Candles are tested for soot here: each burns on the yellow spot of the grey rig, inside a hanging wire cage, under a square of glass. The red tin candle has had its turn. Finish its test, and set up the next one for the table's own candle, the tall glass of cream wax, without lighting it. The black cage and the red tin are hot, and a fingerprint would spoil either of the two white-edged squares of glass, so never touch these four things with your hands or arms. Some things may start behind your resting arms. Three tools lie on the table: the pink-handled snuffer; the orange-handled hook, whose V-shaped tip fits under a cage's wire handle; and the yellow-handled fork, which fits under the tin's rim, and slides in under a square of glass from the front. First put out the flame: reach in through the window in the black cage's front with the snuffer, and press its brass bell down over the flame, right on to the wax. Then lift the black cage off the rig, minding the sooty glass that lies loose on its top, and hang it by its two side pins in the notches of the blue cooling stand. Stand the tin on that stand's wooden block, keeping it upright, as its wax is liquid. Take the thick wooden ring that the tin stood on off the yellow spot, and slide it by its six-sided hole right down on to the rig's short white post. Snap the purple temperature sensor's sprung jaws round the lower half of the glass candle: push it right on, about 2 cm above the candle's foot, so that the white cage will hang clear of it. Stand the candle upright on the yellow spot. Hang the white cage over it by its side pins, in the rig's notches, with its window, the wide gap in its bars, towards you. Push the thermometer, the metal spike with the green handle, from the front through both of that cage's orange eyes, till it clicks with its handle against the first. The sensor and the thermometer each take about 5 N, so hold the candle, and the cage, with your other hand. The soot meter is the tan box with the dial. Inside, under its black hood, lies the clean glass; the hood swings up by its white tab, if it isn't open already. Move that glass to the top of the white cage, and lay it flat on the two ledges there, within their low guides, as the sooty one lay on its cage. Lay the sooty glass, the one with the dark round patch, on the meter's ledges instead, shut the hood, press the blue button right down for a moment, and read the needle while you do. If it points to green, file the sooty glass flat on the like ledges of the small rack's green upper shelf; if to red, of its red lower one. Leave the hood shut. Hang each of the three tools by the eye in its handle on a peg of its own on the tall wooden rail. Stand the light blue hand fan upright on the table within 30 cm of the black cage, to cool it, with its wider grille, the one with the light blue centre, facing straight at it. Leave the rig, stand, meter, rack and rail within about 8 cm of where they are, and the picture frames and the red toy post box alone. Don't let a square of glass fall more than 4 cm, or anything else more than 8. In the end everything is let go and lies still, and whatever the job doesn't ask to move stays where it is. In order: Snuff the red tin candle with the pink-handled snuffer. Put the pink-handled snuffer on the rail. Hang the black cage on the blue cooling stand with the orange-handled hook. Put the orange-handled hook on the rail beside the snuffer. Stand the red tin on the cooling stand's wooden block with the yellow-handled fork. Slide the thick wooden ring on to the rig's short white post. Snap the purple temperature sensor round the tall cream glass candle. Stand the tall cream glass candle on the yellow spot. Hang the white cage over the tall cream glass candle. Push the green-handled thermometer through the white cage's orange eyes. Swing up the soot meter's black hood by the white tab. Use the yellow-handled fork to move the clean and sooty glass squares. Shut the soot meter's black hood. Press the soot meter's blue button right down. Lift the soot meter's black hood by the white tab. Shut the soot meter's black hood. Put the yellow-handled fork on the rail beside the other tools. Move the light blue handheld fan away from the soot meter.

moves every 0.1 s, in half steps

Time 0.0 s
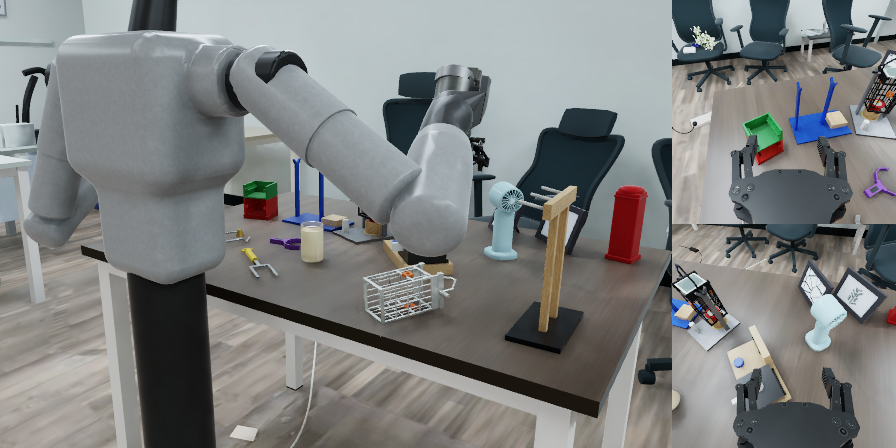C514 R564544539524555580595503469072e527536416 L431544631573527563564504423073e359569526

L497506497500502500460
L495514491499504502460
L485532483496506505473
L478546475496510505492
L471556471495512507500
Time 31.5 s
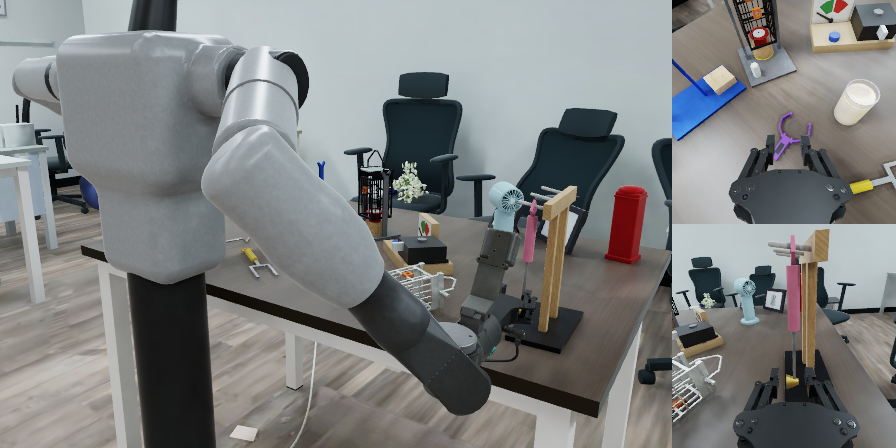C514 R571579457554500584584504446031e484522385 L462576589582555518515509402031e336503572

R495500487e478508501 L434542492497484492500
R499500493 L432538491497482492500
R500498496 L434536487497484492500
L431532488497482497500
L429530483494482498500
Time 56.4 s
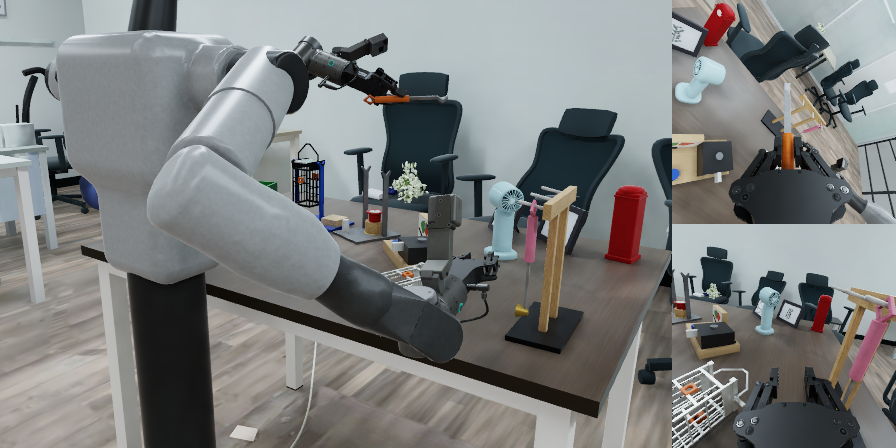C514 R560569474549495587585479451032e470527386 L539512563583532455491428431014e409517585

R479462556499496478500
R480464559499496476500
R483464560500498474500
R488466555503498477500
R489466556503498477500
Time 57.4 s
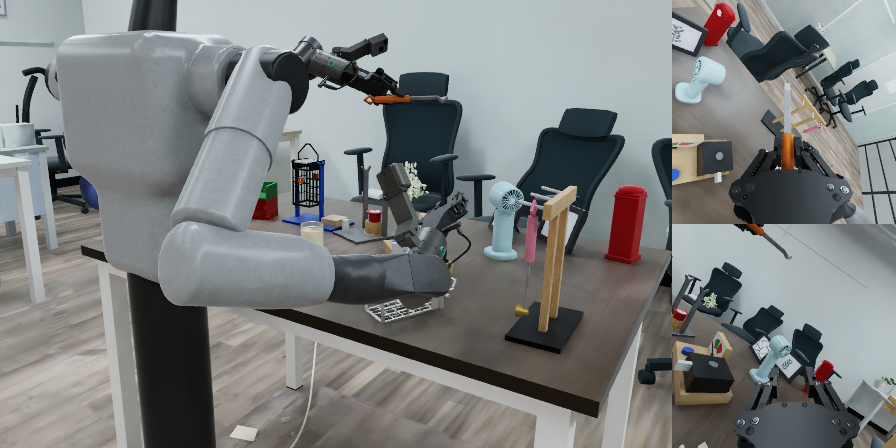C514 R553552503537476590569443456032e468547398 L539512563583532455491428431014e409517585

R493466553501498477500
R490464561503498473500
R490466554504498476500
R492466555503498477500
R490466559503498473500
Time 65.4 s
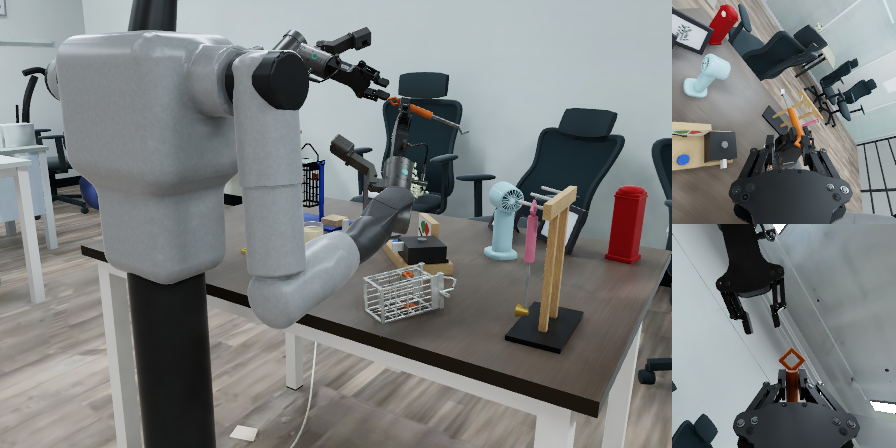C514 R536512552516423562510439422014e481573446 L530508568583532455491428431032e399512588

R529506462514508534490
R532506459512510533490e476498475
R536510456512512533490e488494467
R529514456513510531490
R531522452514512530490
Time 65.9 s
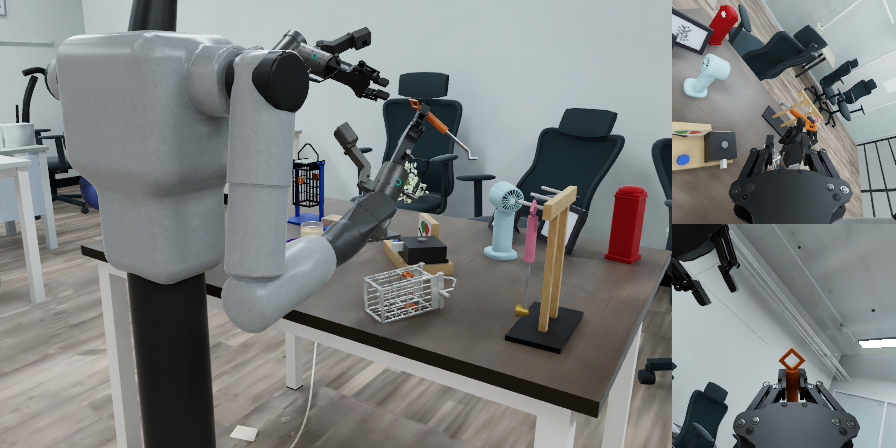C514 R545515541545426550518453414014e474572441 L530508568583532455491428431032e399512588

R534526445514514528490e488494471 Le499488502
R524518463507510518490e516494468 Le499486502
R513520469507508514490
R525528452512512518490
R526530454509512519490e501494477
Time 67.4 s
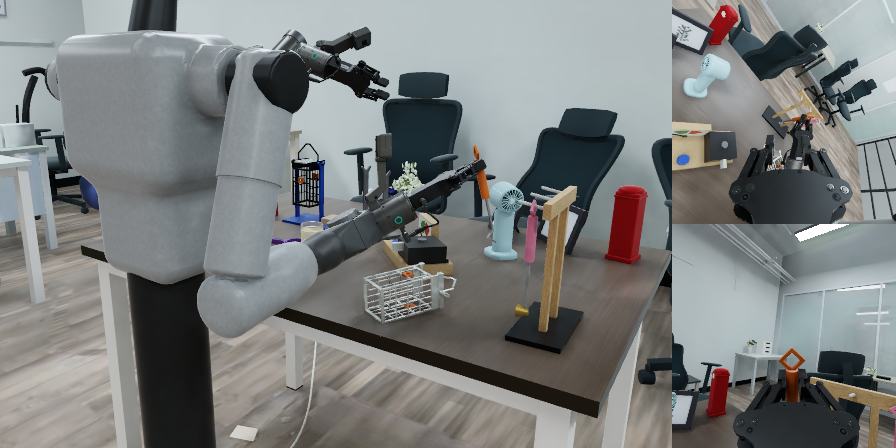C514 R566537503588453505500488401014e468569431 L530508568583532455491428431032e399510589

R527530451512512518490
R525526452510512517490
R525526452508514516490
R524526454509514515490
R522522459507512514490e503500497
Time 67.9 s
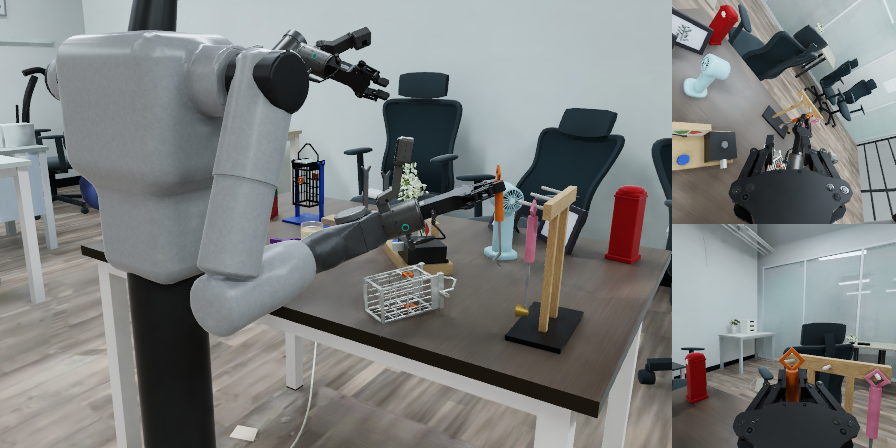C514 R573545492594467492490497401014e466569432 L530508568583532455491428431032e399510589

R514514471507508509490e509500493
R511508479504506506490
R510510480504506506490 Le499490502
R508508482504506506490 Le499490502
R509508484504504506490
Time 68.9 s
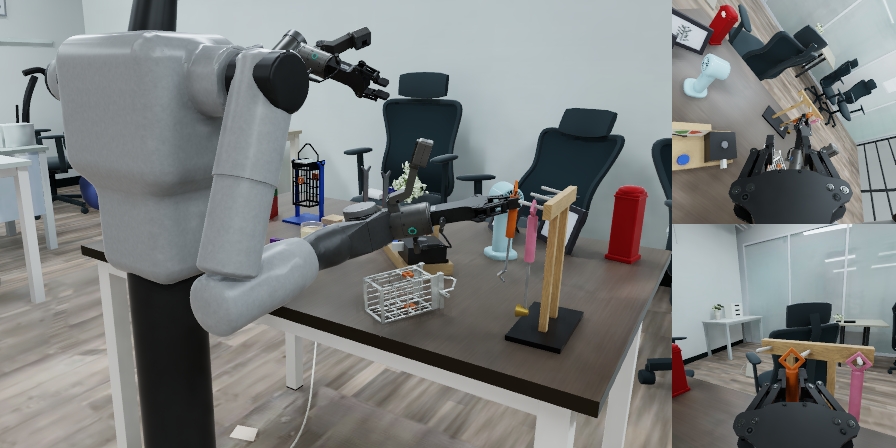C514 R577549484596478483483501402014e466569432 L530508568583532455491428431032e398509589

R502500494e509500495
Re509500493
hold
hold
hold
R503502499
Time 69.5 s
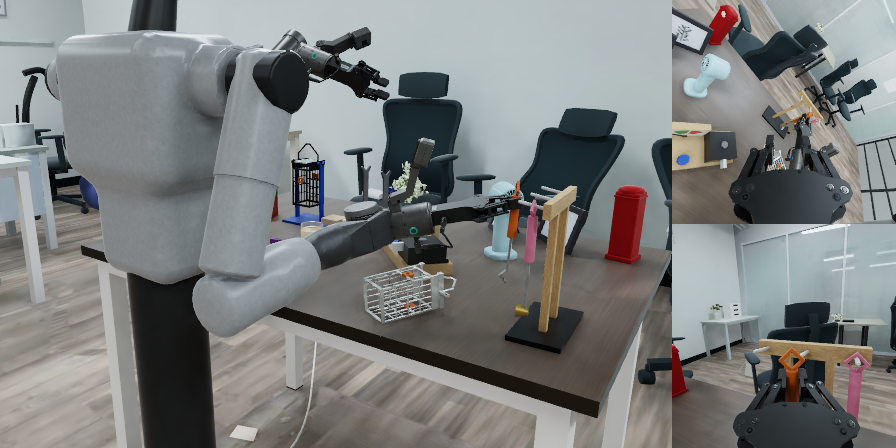C514 R577549483596478482482502402014e467569431 L530508568583532455491428431032e398509589

R509502495
R515504489
R522506483
R525506482
R525504482
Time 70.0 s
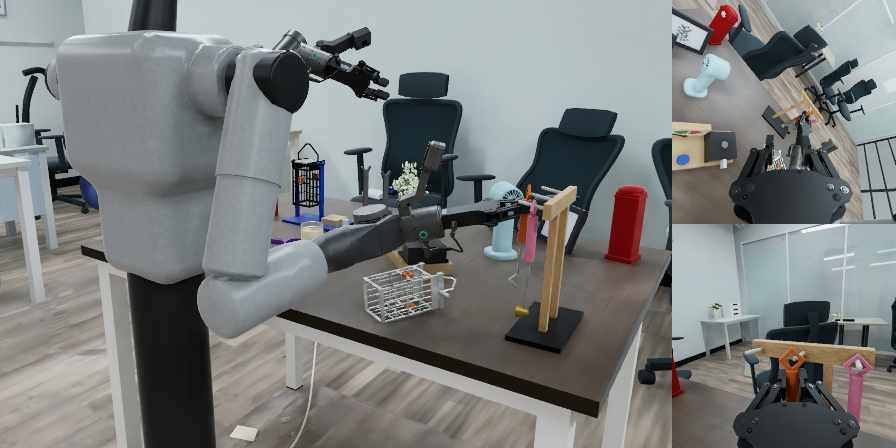C514 R581550480596478482482502402014e468569430 L530508568583532455491428431032e398509589

R518504488
R515502491
R514502493
R515502491
R511502494
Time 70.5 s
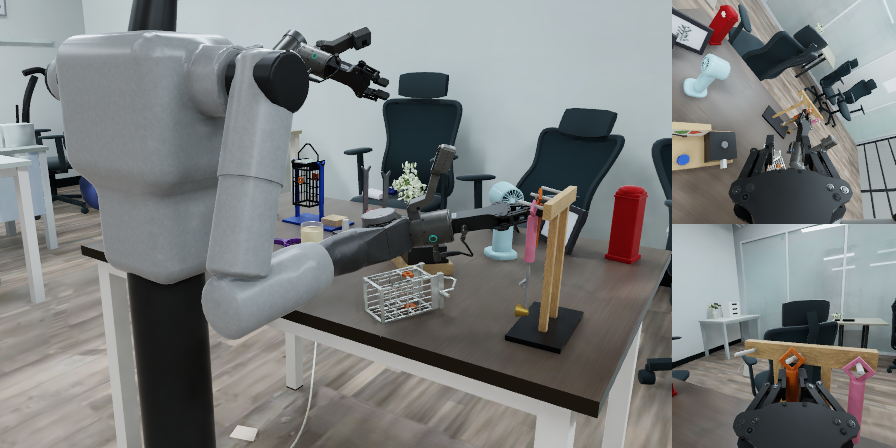C514 R585551478596478482482501402014e470569429 L530508568583532455491428431032e398509589

R509504493
R511504494
R508504497
R504504500
R503502499
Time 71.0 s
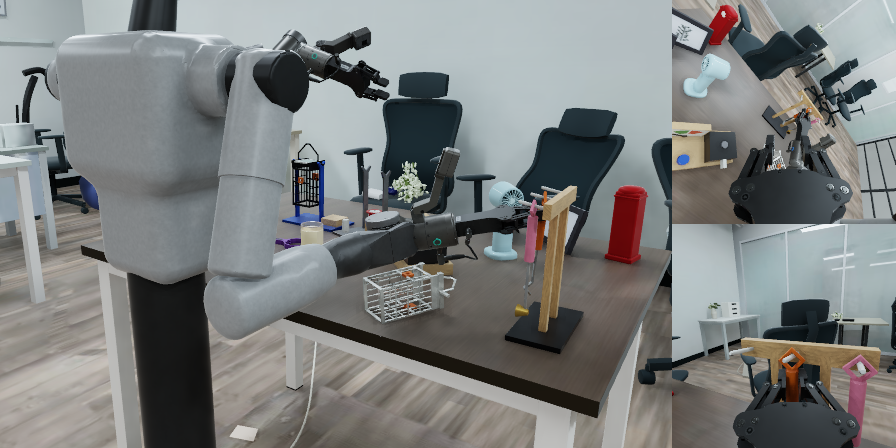C514 R586552477596478482482501402014e471569429 L530508568583532455491428431032e398509589

hold
hold
hold
R500498500500500500519 L496506500502504501500
R500500500500500500519 L491510501504506500500
R500500500500500500516 L480526502508508501500
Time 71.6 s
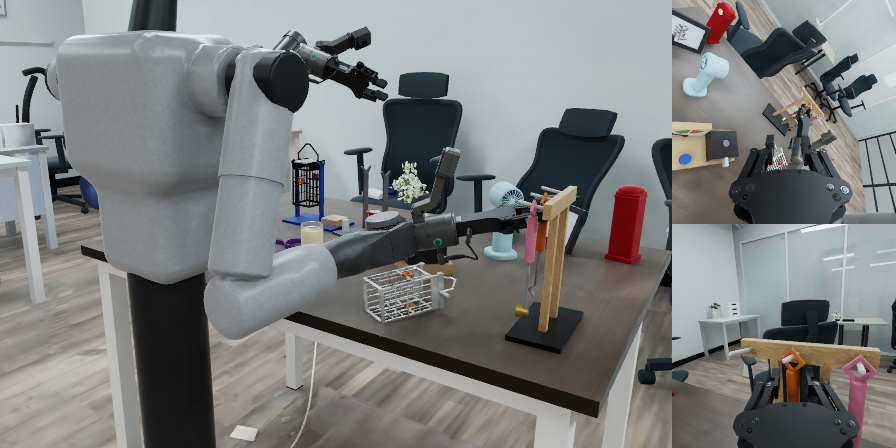C514 R586552477596478482482502402030e471569429 L528509567582533453488430429032e398509589

L468538499511514500500
R497502501 L457550495515518500500
R493502501 L452556495517520501500e467492506
R493502501 L462542497511516500500e474484504
R483504504 L463542500513516501500
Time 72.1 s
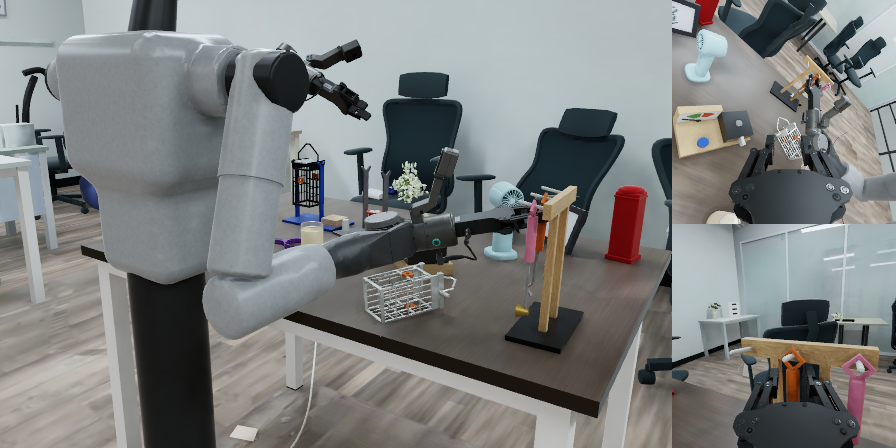C514 R585552477596478482482501402032e470569429 L518521566574539445475440424032e391509590

R474506504 L456548497517520501500
R474508504 L460546498515516500500
R472508505 L460544498513516499500
R466508508 L454550496517520501500e477482503
R471508507 L460546496515516500500e480480502
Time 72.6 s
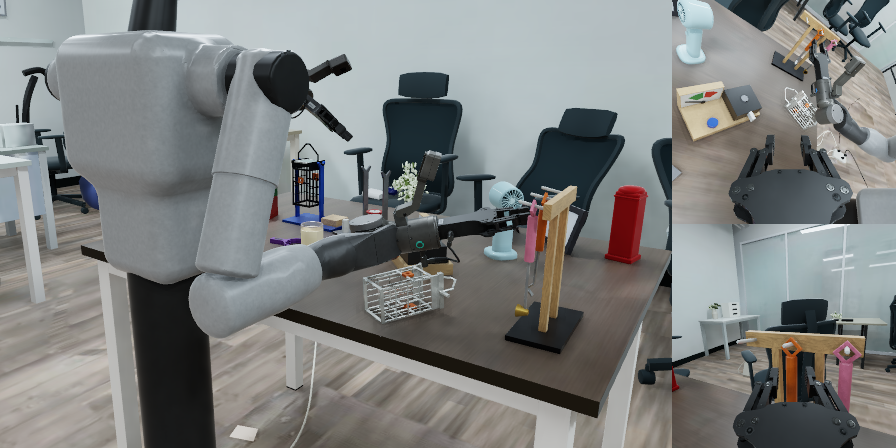C514 R579554478596478482482501402032e466568428 L507533565565547440462452421032e386507591

R476506505 L460544498515518500500
R479504504 L451552497517522501500
R483506504 L460544498515516500500
R490504502 L460544496513516499500
R493502501 L454548496516520498500
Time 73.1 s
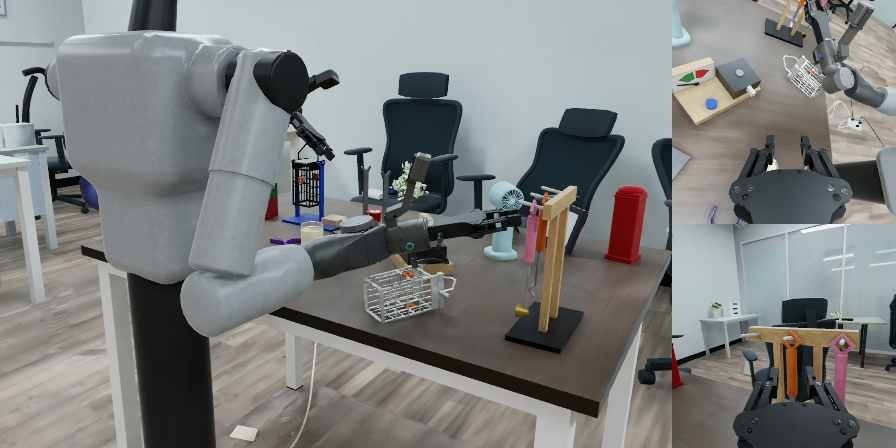C514 R575555479596478482482501402032e464567428 L496545564554555437447464423032e382505591

R496502500 L458546497515518500500
L458544496515518500500
L454548496517520501500
L458544496513518499500
L460544496513518499500
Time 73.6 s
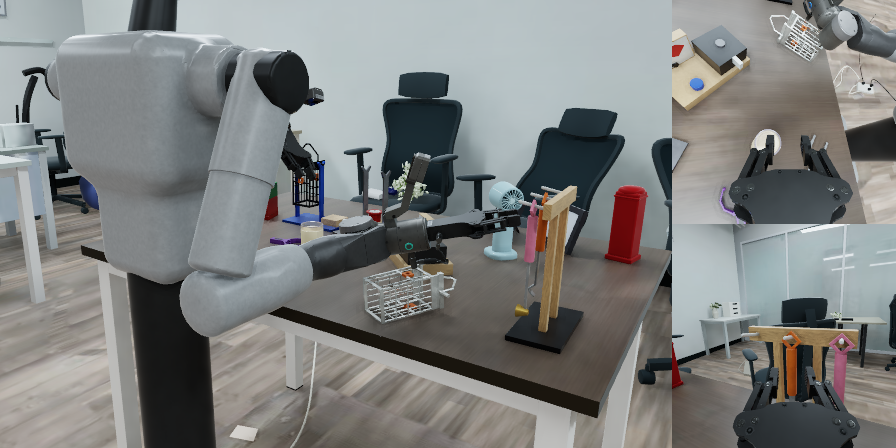C514 R575555479596478482482502402032e464567428 L485556563544564437434476429032e377505591

L454550496517520501500
L458544496515516500500
L458542496513518499500
L452550495516520498500e486486498
L458544496513516499500e487484499
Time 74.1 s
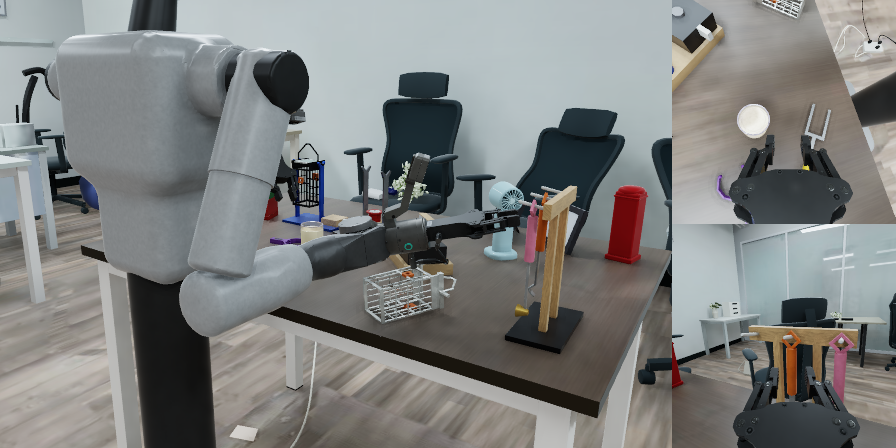C514 R575555479596478482482501402032e463567428 L473569562534572440422486439032e373504590

L458544497515518500500
L456550497518522499500
L458544496514518502500
L461540494513516501500
L463538495513516499500
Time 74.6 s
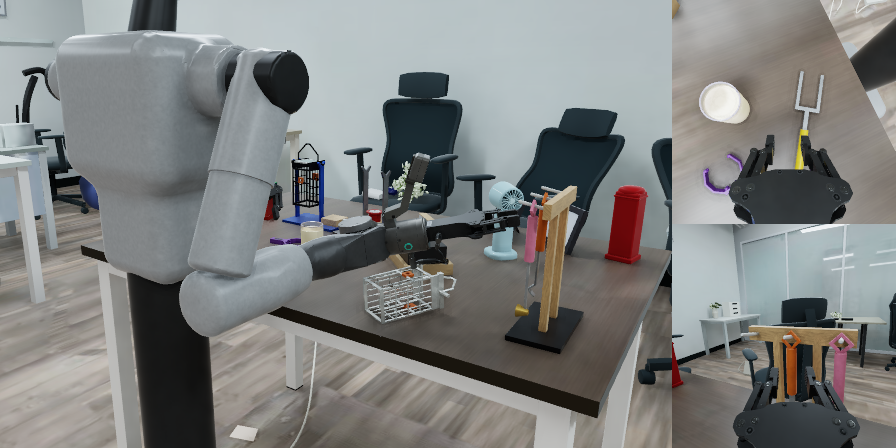C514 R575555479596478482482501402032e463567428 L463580562525581446413494452032e370503590

L467534495511514500500e492486499
L477524497507510499500e498484499
L480520500507508499500
L483518499506506500500
L486516498504506500500
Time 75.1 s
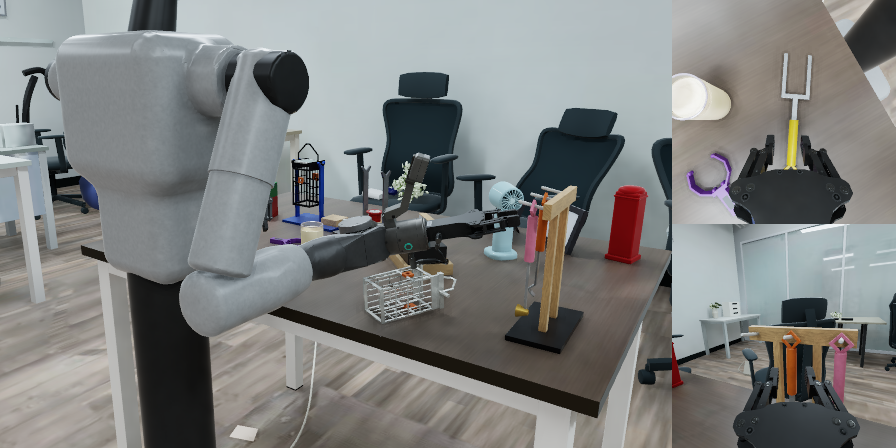C514 R575555479596478482482501402032e463567428 L457586561520584450409498459032e369501589

L490514498504506500500
L492512499504504500500
L492510499
L492510499503502499500e502488501
L492512499504504500500e504486502
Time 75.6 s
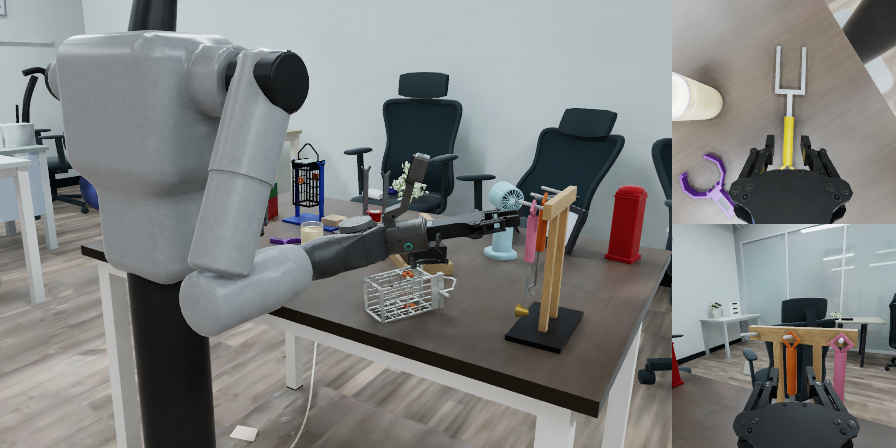C514 R575555479596478482482501402032e463567428 L454589561519586452408499462032e368500589

L494508500504504500500
hold
hold
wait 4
L501506498
L502510496
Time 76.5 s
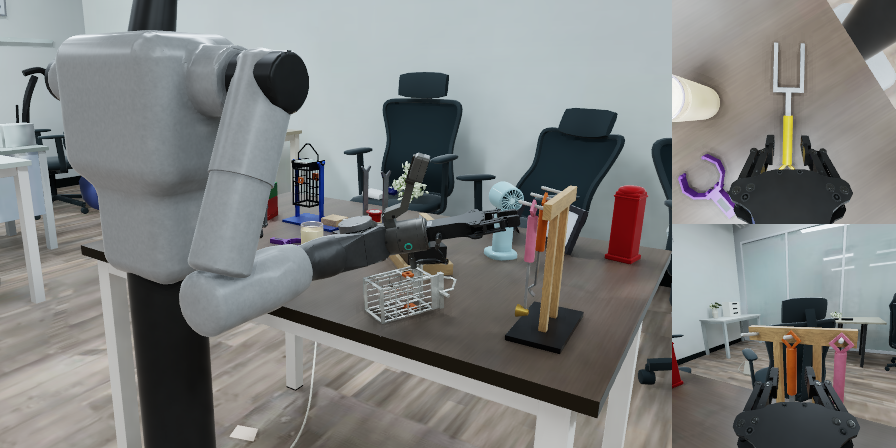C514 R575555479596478482482501402032e463567428 L454590561519586453407500463032e368500589

L502524490
L504532486
L500524489
L501520492
L503520493
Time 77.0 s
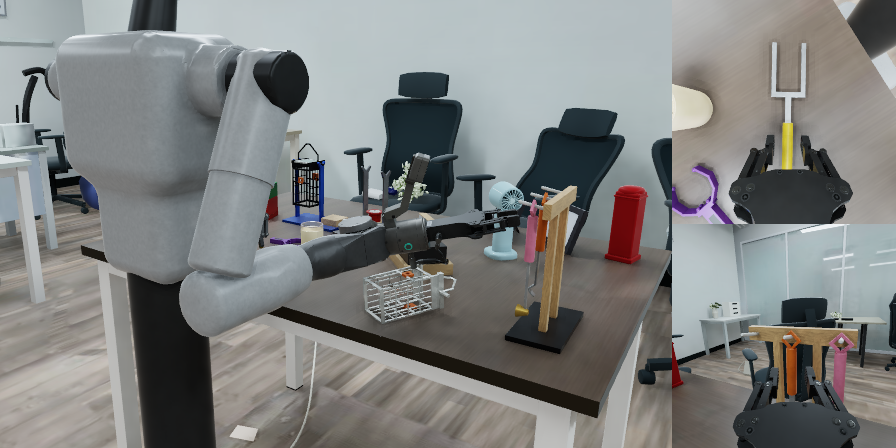C514 R575555479596478482482501402032e463567428 L455595558519586453407501463032e370502590

L501520492
L502518494
L502512496
L502512496
L502514496
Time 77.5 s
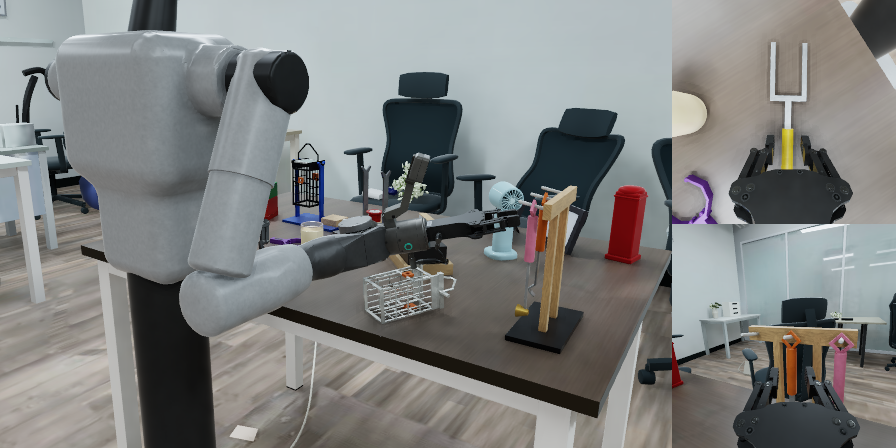C514 R575555479596478482482501402032e463567428 L455599557519586453407501463032e372503590

L502514496
L502510496
L501508498
L500506500499500502468
L502504501499500502468
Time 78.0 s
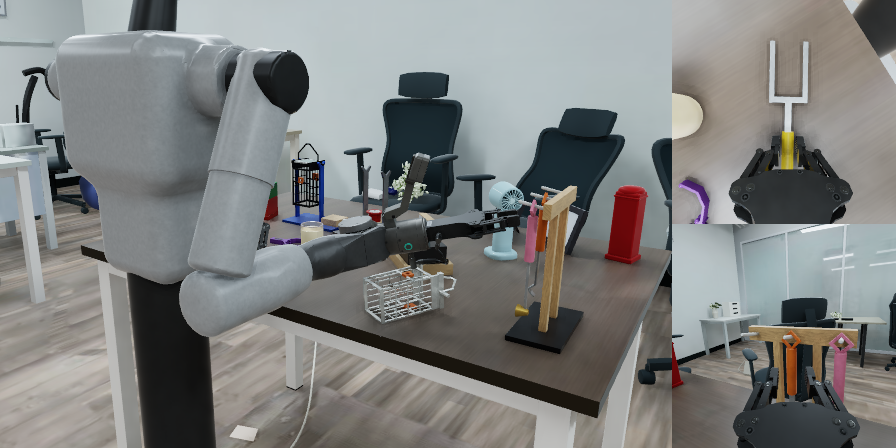C514 R575555479596478482482501402032e463567428 L455601556519586453407500463017e373504590

L500502500499500502481
L500500500500500500488
L500500500500500500488
L500500500500500500488
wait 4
L501496498
L501490498
L502476501
L503464503500496500490
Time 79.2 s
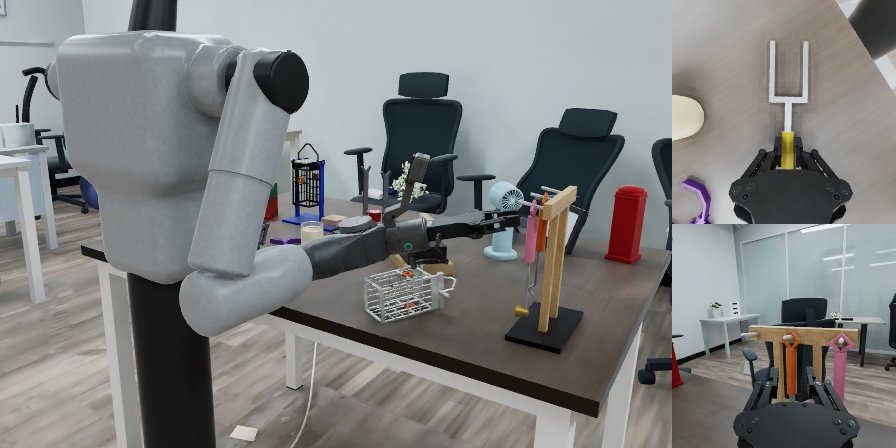C514 R575555479596478482482501402032e463567428 L455598556518586453407499463014e372503590

L506454507500488500490
L505450509498482499490
L507454514499474497490
L508458516499468497490
L508460516499466497490
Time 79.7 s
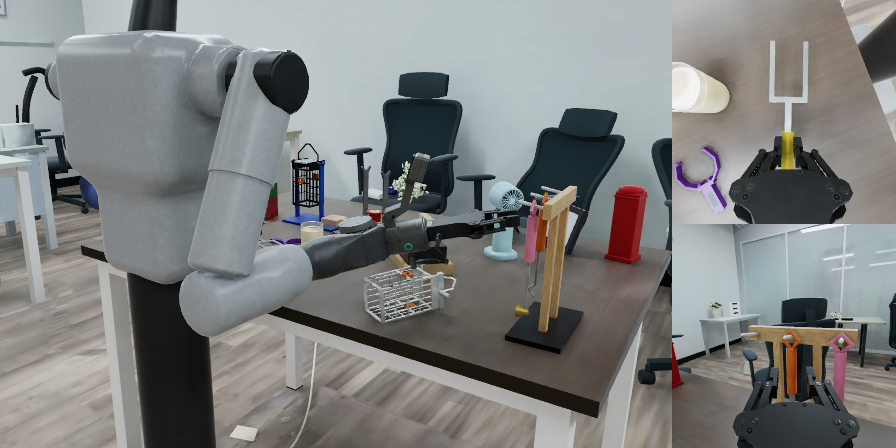C514 R575555479596478482482502402032e463567428 L457587559529585457418499443014e363500588

L510462517499464497490
L508462516499462497490
L508462516499462497490
L508464516499464497490
L508464516499464497490
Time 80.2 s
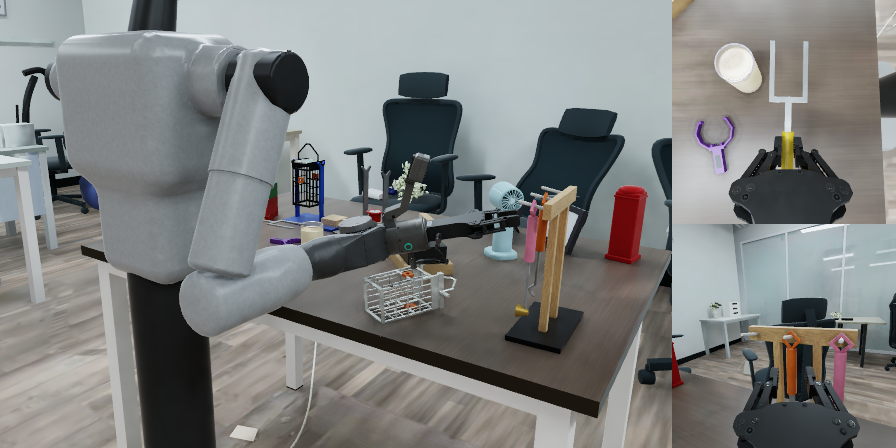C514 R575555479596478482482502402032e463567428 L459578564544584468443499418014e353499584

L507462518499462497490
L507462518501462498490
L512468518501464498490
L516474520499464497490
L524490525498464499490
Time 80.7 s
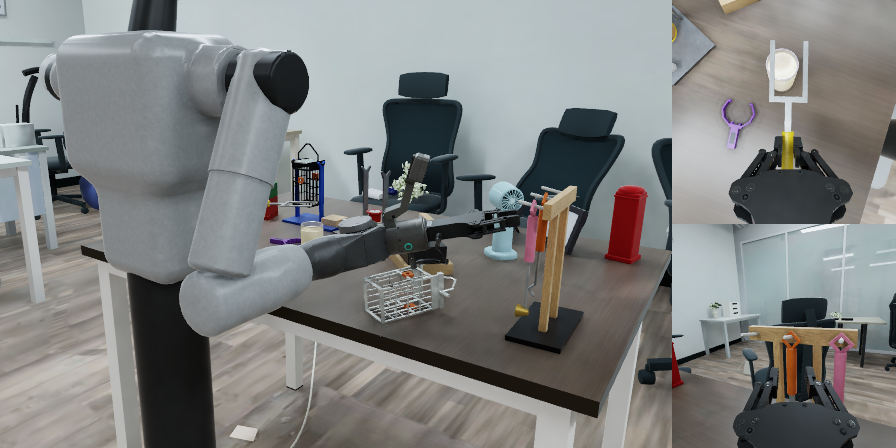C514 R575555479596478482482502402032e463567428 L462571569553583485475499403014e349500582

L533502531499464502490
L543518533501466503490
L549528538501468503490
L536522524499480502490
L537522526499480502490
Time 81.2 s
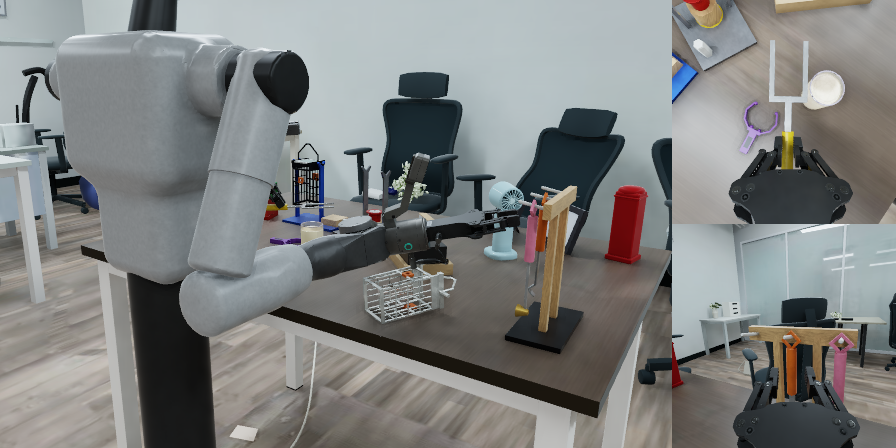C514 R575555479596478482482502402032e463567428 L471575578554584501503499400014e358503586

L545528536499470502490
L539524527499478502490
L539524525501478503490
L550528536501470503490
L541522526499478502490
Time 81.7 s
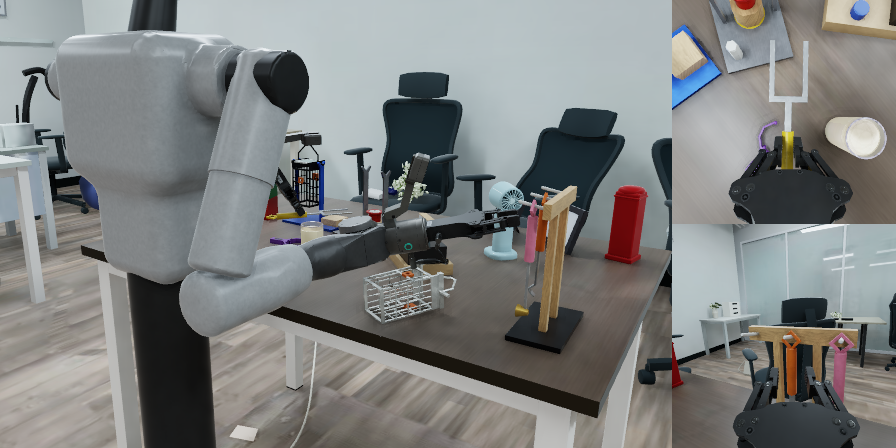C514 R575555479596478482482502402032e463567428 L482582586550586514527500404014e372507590

L535520525499480502490
L536522528500478500490
L534520523500482500490
L524514515499488502490
L521510513499490502490
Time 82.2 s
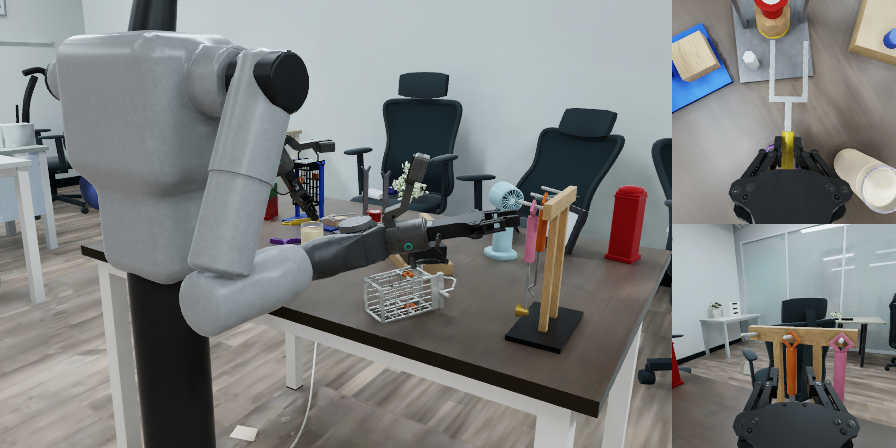C514 R575555479596478482482502402032e463567428 L489587592546586521542500409014e381510590

L519510512500490500490
L517508511500490500490
L514506508500492500490
L514504508500494500490
L511504505500494500490
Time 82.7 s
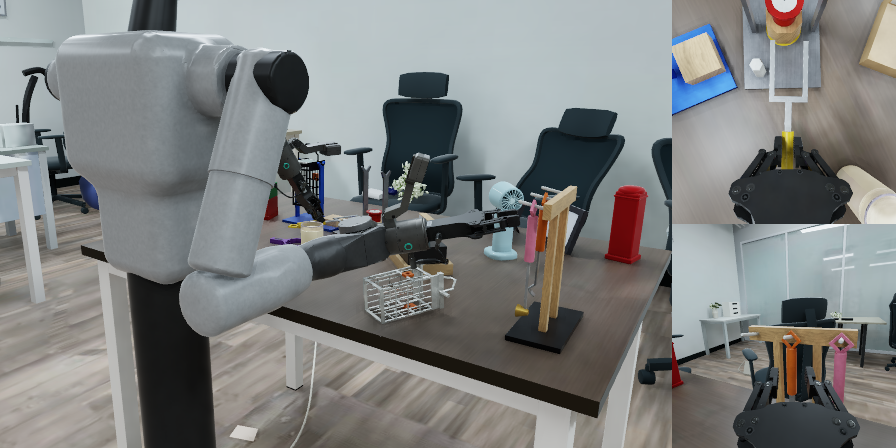C514 R575555479596478482482502402032e463567428 L492589595544586525548501412014e386512590

L512504507500494500490
L512506507500494500490
L510504506
L506502500
hold
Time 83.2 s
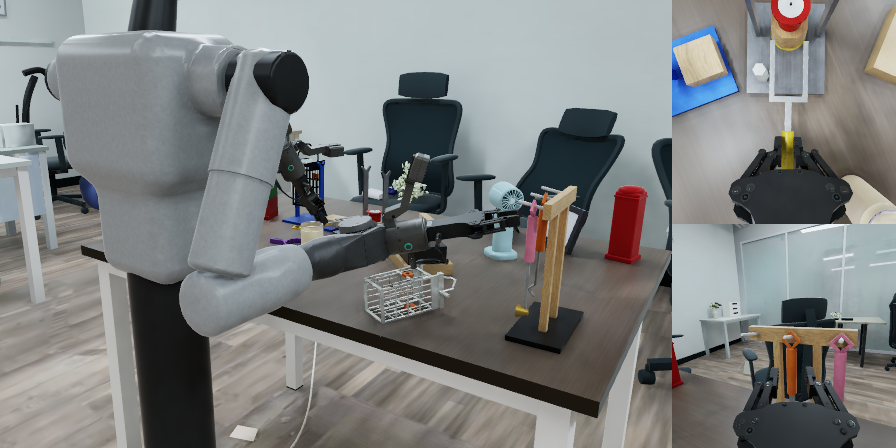C514 R575555479596478482482502402032e463567428 L494590596543586526551501414014e388513590

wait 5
L502500501
L504500502
L507498503
L511498505
L516500509
L520500510
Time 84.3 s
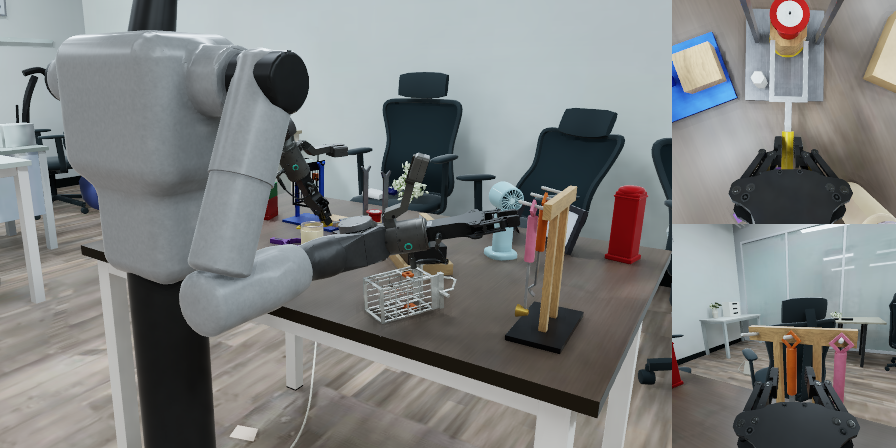C514 R575555479596478482482502402032e463567428 L497590597543586526551500414014e391513590

L522498514
L526496515
L527496518
L529498519
L529498519
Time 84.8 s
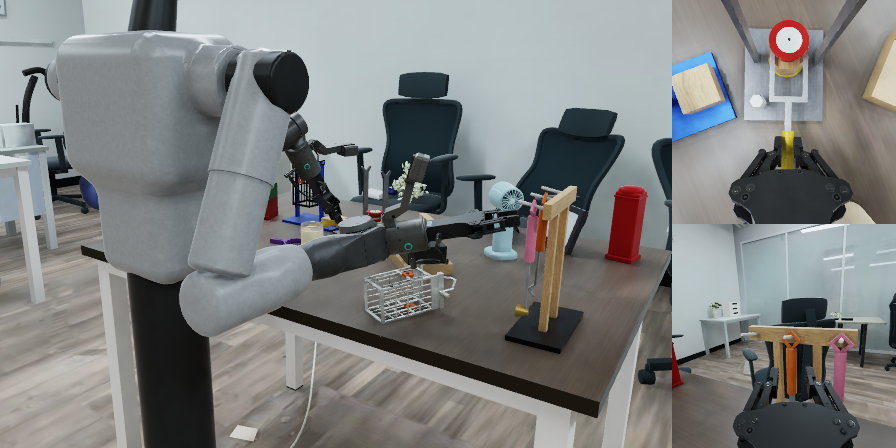C514 R575555479596478482482502402032e463567428 L503590601543586526551500414014e397513589

L527498518
L522494516
L516492513
L511488509
L507486505
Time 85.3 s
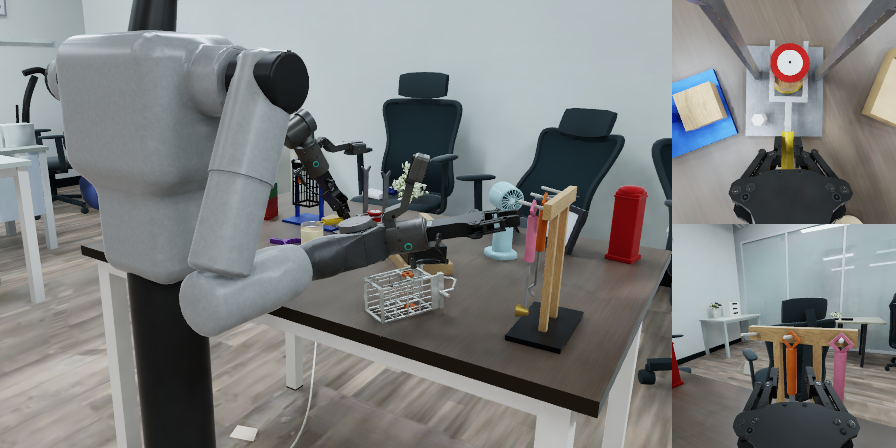C514 R575555479596478482482502402032e463567428 L508589604543586526551501414014e401512588

L502480501
L500478500
L500476500
L499474502
L501480503
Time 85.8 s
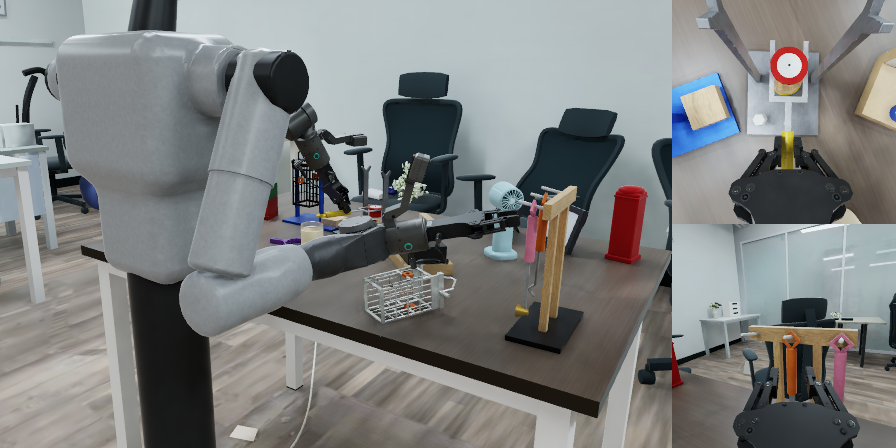C514 R575555479596478482482502402032e463567428 L508584604543586526551500414014e401510588

L501486503
L499492502
L499494502
L497496501
hold
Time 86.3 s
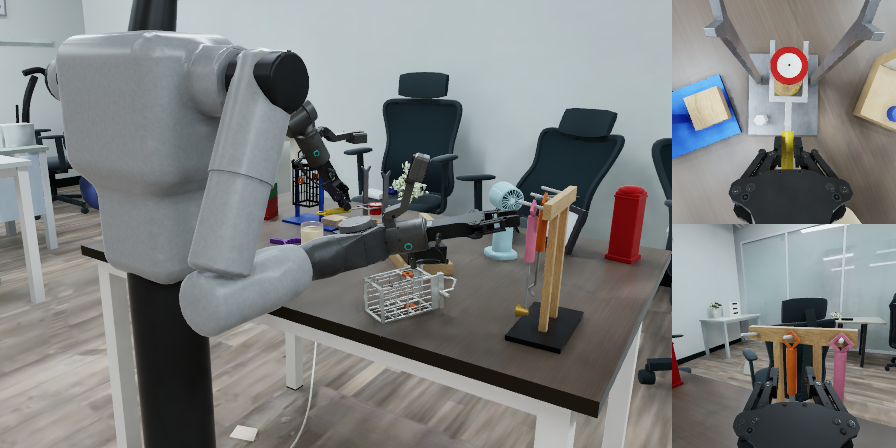C514 R575555479596478482482502402032e463567428 L508583604543586526551501414014e401509588

hold
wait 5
L498500499
L494498498
L490494494
L485492489
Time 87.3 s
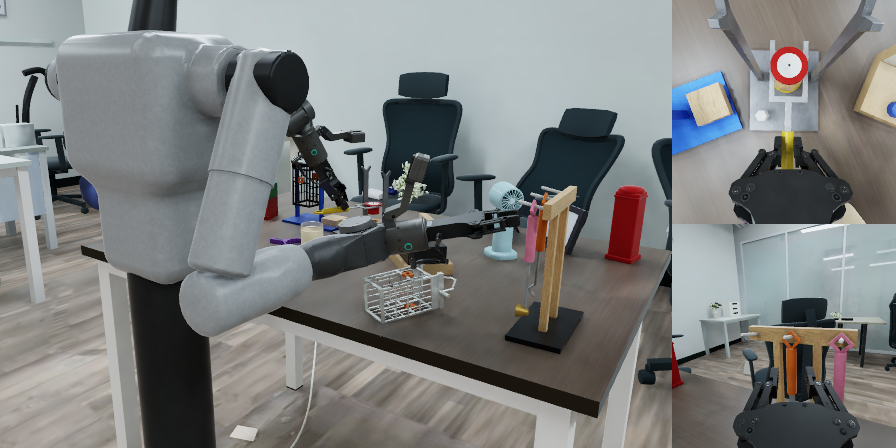C514 R575555479596478482482502402032e463567428 L506582603543586526551501414014e399509589

L479490489
L472490488500498500490
L463492495500496500490
L456494501500496500490
L450498516500492500490
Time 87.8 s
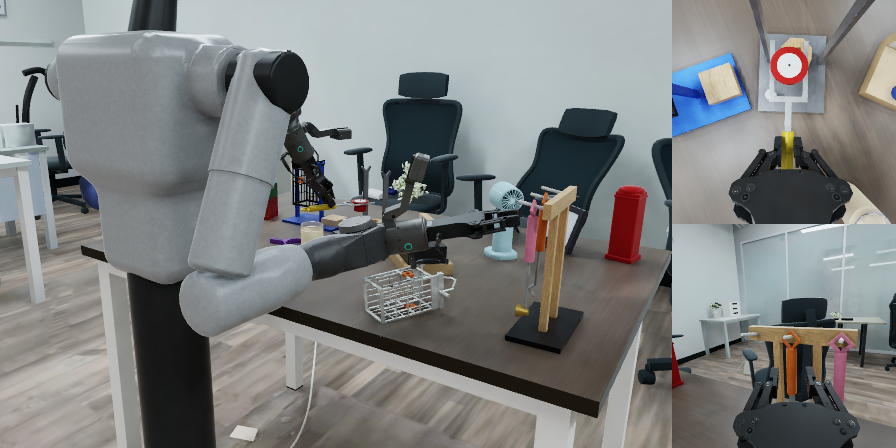C514 R575555479596478482482502402032e463567428 L497580602542587527553501415014e391508590

L449502524501490498490
L450510537500488500490
L454516542499488502490
L473514528500492500490
L480514526500492500490e484514497
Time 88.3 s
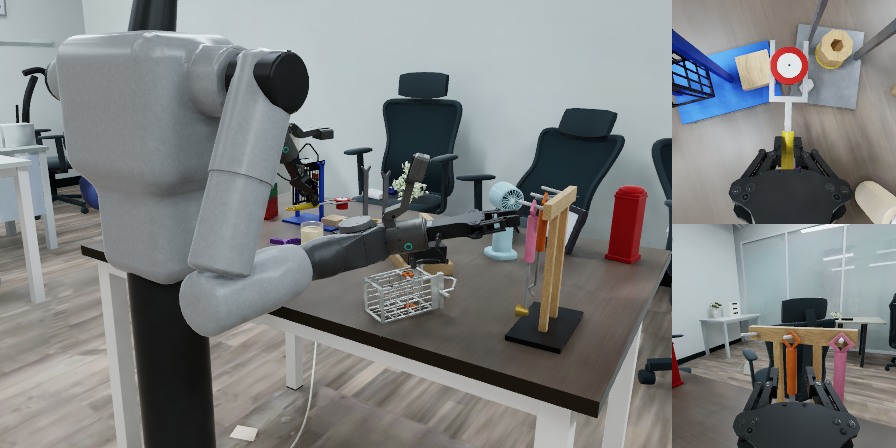C514 R575555479596478482482502402032e463567428 L487581610540586531560501420014e382508591

L480514526498492499490
L479512528498492499490
L487508521500494500490
L491506516500494500490
L493506517
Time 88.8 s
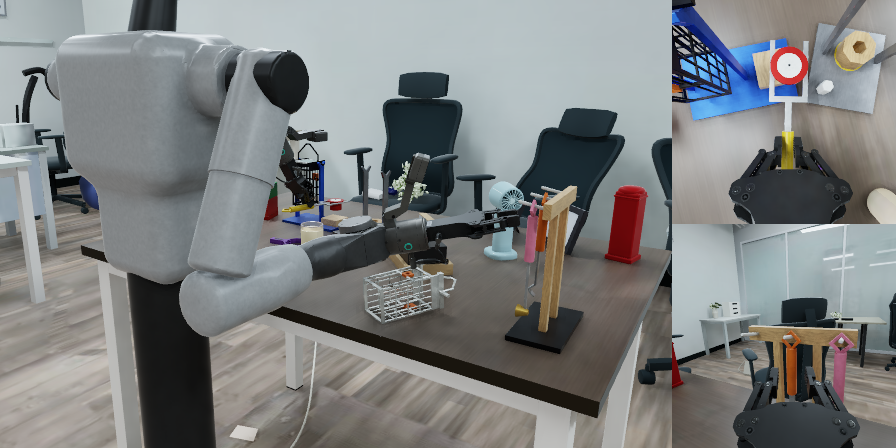C514 R575555479596478482482502402032e463567428 L484583615538586533564500424014e380509590

L493506517500494500490
L492508514
L493506512
L495506513500496500490
L495508513
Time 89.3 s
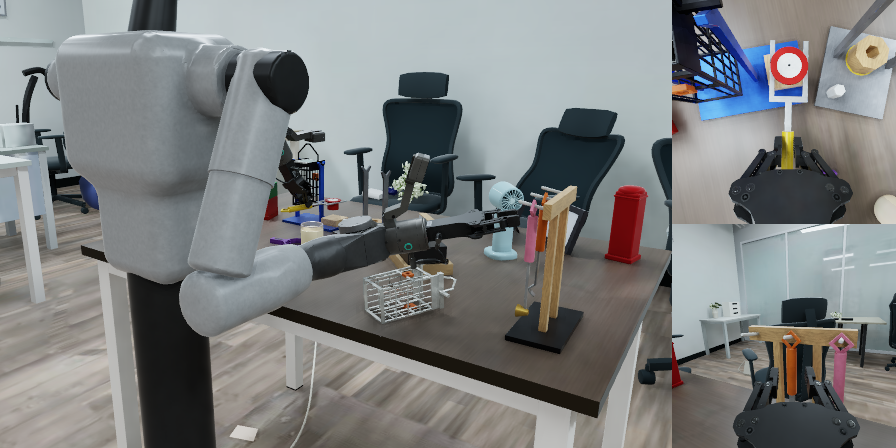C514 R575555479596478482482502402032e463567428 L482584618537586534567501425014e379510590

L497506507
L499504502
L499504502
L499504502
L500504500
L500504500
L500504500
L500504500
L500504500
L500504500
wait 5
L500504500
L502506501
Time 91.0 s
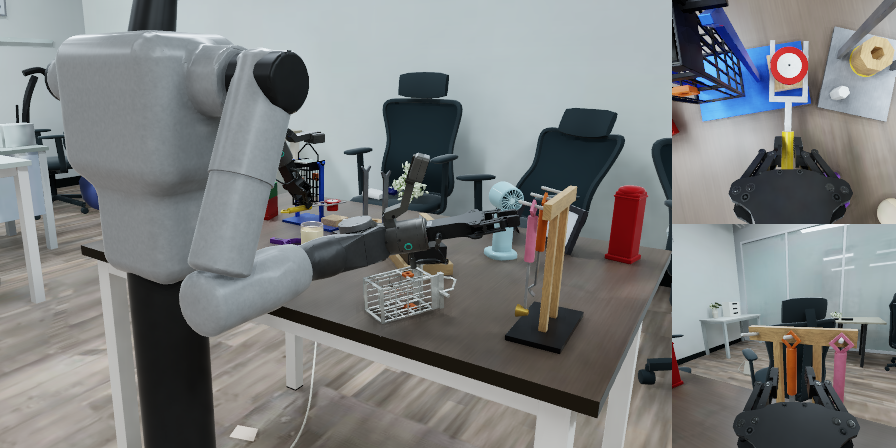C514 R575555479596478482482502402032e463567428 L482585619537586534567501426014e380510590

L505514504500498500490
L506518507
L506522507
L504520506
L503514503
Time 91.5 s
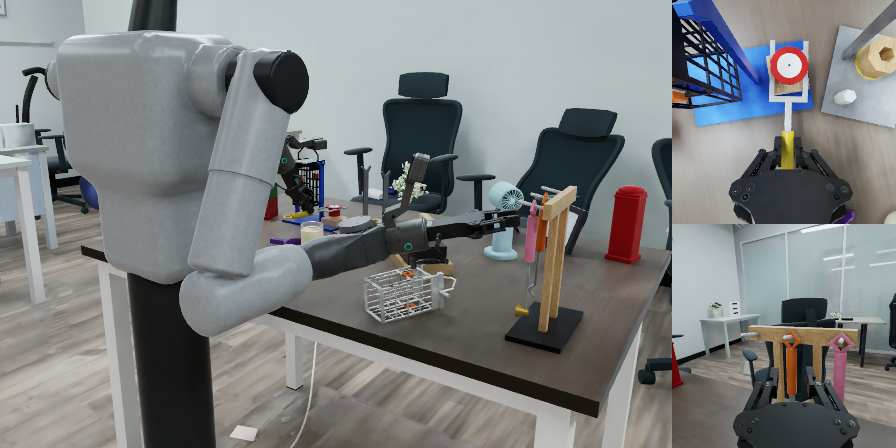C514 R575555479596478482482502402032e463567428 L483589620537586535568501426014e382512590

L502512501
L502512501
L500508500
L498508499
L498512499
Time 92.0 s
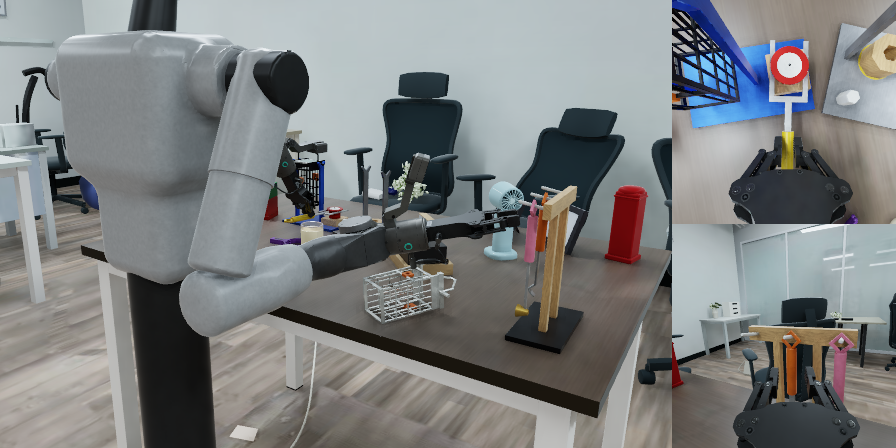C514 R575555479596478482482502402032e463567428 L484592620537586535568501426014e382513590

L498512499
L500510500
L500504500
hold
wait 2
L497500497
